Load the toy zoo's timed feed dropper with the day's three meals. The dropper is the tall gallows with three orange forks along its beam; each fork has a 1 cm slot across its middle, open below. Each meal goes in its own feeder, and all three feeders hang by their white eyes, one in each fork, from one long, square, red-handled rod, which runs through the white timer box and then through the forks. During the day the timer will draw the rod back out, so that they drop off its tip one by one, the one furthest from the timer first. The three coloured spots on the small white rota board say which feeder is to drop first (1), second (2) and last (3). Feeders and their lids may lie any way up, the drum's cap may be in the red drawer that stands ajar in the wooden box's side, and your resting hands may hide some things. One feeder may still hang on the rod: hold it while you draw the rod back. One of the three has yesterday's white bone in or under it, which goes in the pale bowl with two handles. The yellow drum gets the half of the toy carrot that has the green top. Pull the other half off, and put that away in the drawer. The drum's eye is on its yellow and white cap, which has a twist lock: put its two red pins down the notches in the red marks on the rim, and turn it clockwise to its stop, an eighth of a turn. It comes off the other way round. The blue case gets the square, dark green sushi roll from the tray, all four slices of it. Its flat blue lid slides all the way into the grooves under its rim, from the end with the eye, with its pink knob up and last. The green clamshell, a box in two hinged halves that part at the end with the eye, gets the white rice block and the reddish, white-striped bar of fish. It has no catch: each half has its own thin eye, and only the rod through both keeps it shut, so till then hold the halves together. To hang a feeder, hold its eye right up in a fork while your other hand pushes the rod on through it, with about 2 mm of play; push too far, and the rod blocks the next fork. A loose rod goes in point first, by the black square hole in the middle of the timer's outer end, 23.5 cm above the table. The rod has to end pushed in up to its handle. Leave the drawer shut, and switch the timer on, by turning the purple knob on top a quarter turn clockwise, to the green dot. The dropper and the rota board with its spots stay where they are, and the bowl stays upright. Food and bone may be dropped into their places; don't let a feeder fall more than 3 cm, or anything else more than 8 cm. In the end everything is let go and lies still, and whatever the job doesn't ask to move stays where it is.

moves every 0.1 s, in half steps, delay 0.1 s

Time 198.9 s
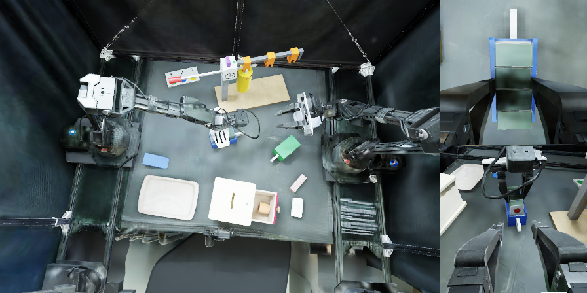C574 R548721335403522490488494599033 L503748331524597508477498597035

R502512498492502499500
R502512498492502499500
R500512498494502496500
R500512500494502496500
R502512498494502496500
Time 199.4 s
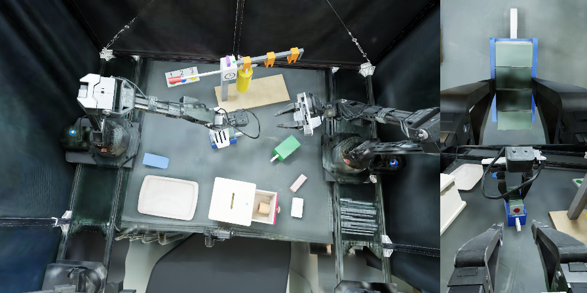C574 R548721335403523490489494599033 L503748331524597508477498597035

R502510498492502499500
R502512498492502499500
R502512498492502499500
R502514496492502497500
R502514496492502497500
R502514496492502497500 L500502500500500500515
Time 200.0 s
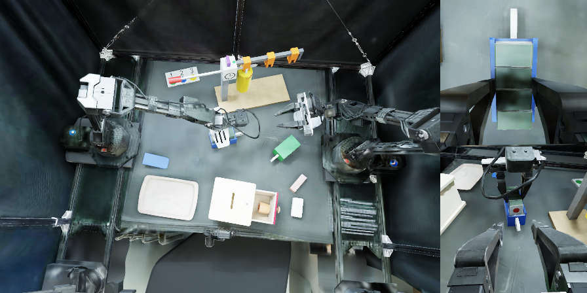C574 R548720335403523491489494599033 L503748331524597508477498597035

R502512498492502499500 L500500500500500498515
R502512498492502499500 L500500500500500498513
R502512496494500498500
R502510496494500498500
R502510496494500498500
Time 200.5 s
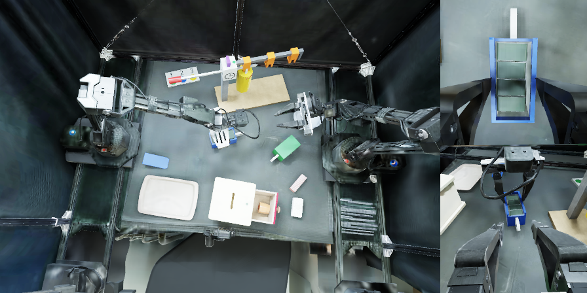C574 R548721335403522491489495599033 L503748331525597508477498597049

R502512496494500498500
R502512496494500496500 L500478500
R502510498 L500458500
R502510498 L502442500
R502510498 L508434499
R500508498 L483452489500504502500
R500508498 L457472481503506508500
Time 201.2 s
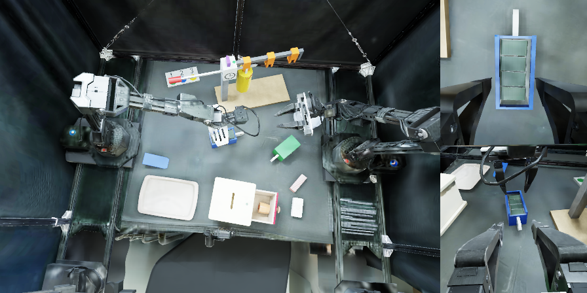C574 R548721335403523490489496599033 L501741331523597508476498597049

R502508498 L436492472503510512500
R502508500 L423504463501512514500
R502508498 L419510461501514516500
R500508498 L448506473501510510500
R500508498 L446508475501510508500
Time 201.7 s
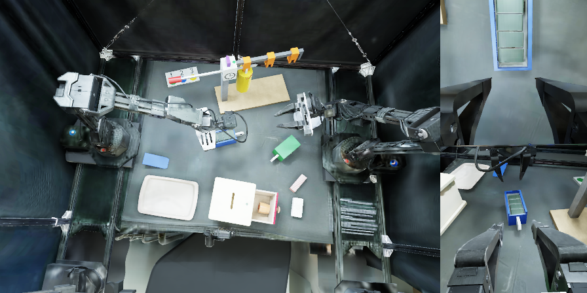C574 R548721335403523490489496599033 L488740327515599508481495598049

R500508498 L434510474501512510500
R502508498 L422512467501514512500
R502508498 L446508473501512508500
R500508498 L444510475501512508500
R500508498 L432512474501514508500
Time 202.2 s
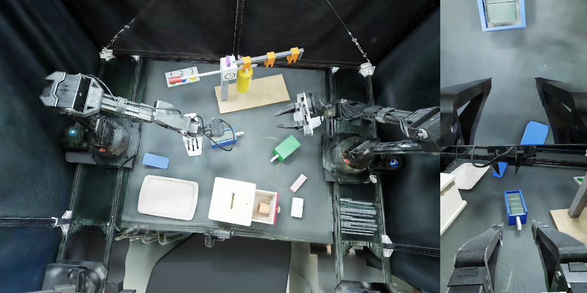C574 R548721335403523490489496599033 L475742323509599508488493599049

R500508498 L422514469501516510500
R502508498 L444510474500514506500
R502508498 L442510474500514506500
R500508498 L432512472498516506500
R500508498 L422512467498518506500
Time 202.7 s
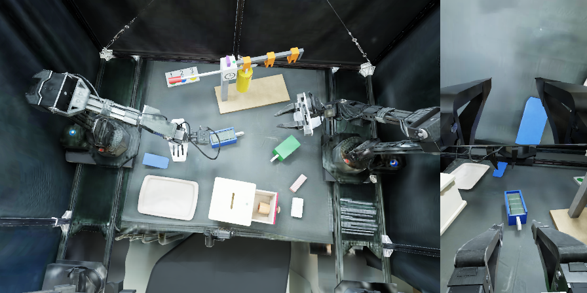C574 R548721335403523490489496599033 L461744318506600507496493600049

R500508498 L444510475498514506500
R502508498 L442512476498514506500
R502508498 L432514474496516506500
R500508498 L426512471496520506500
R500508498 L446512477498516506500
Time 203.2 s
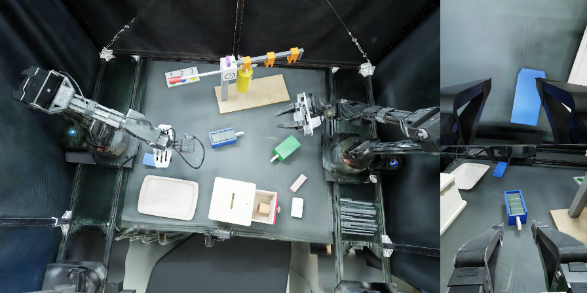C574 R548721335403523490489496599033 L448745313504600505506495600049

R500508498 L453512481498514506500
R502508498 L453514485498512506500
R502508498 L455512483498512506500
R500508498 L461512486498512506500
R500508498 L471510490498510506500
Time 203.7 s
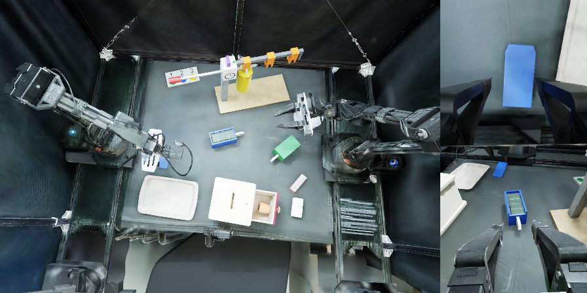C574 R548721335403523490489496599033 L438747309503600502515497599049

R500508498 L480514493500506504500
R502508498 L486520495502504504500
R502508498 L488524495500504504500
R500508498 L490524497500504506500
R500508498 L490524499502504506500
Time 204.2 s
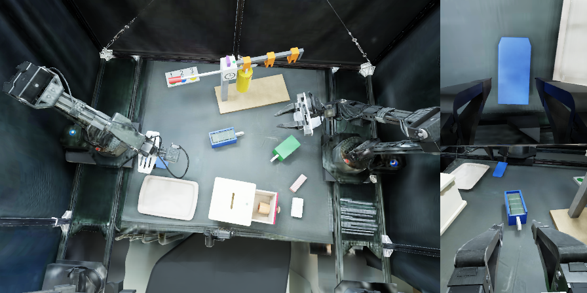C574 R548721335403523490489496599033 L436749308503600501517499599049

R500508498 L488524499502504506500
R502508498 L490518499502502506500
R502508498 L490514501502502506500
R500508498 L490510501502504506500
R500508498 L492510499502504506500
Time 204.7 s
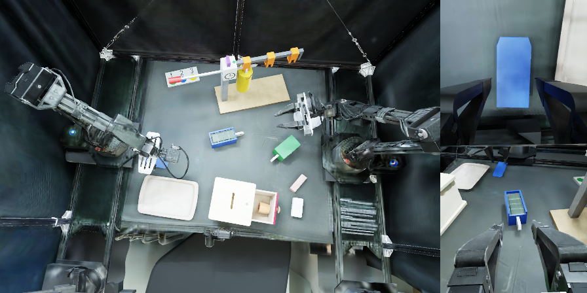C574 R548721335403523490489496599033 L435751308503600501517499598049

R500508498 L492510499502502506500
R502508498 L492508499
R502508498 L492508499
R500508498 L492508499
R500508498 L492508499
R500508498 L492508499
R502508498 L492508499
R502508498 L492508499
R500508498 L494506500
R500508498 L494506500
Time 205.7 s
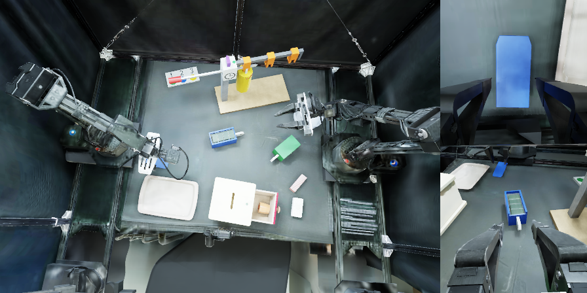C574 R548721335403523490489496599033 L435752308502600501518498598049

R500508498 L496506500
R502508498 L494506500
R502508498 L496504500
R500508498 L494504500
R500508498 L496504500
R500508498 L496504500
R502508498 L496504500
R502508498 L496504500
R502508498 L496504500500502502515
R500508498 L496504500500502502515
R500508498 L494504500502502502509
R502506498 L496504500
R502506498 L496504498
